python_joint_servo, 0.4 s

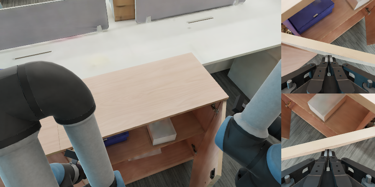R joints -246 -64 158 -178 -68 -106, 302 -378 376, 30 23 -93, 62 -78 1, 1. L joints -174 -50 159 -215 -105 42, 303 351 379, 30 -23 -93, -62 -79 -1, 1. Camera -65 233 1263, 61 -22 -76, -35 -94 0
right.servo_j([-4.298, -1.117, 2.750, -3.112, -1.194, -1.846])
right.gripper.move(0.001)
left.servo_j([-3.045, -0.880, 2.769, -3.749, -1.831, 0.727])
left.gripper.move(0.001)

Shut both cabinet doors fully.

right.servo_j([-4.211, -1.056, 2.778, -3.265, -1.182, -1.652])
right.gripper.move(0.000)
left.servo_j([-3.165, -0.835, 2.782, -3.850, -1.768, 0.522])
left.gripper.move(0.000)
